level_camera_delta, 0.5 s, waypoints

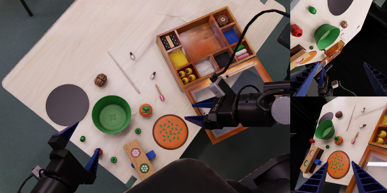R 133 1004 235, -81 56 16, 46 45 76, 55. L -156 951 148, 32 47 82, -46 -68 57, 103. Camera 1105, 0 96 27, 100 0 0

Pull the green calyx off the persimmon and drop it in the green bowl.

R402555514543455475501 L570480510474493431500
